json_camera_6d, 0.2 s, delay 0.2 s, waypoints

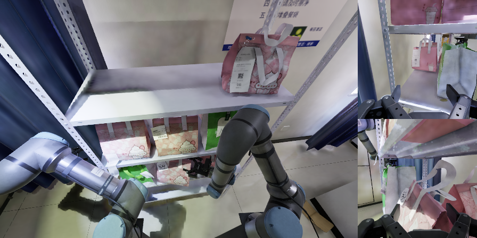R 43 305 980, -93 -23 28, 37 -67 65, 88. L -635 242 1000, 90 -16 40, 40 66 -64, 88. Camera 1140, 1 -69 -72
{"right": {"position": [0.043, 0.305, 0.980], "rotation": [-0.039, -0.705, -0.708, 0.366, -0.669, 0.646], "gripper": 0.088}, "left": {"position": [-0.635, 0.242, 1.000], "rotation": [0.163, -0.737, -0.656, 0.401, 0.657, -0.639], "gripper": 0.088}}

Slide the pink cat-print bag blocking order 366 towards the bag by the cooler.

{"right": {"position": [0.041, 0.302, 0.983], "rotation": [-0.048, -0.703, -0.709, 0.332, -0.681, 0.653], "gripper": 0.048}, "left": {"position": [-0.636, 0.242, 1.000], "rotation": [0.160, -0.736, -0.657, 0.405, 0.656, -0.637], "gripper": 0.088}}
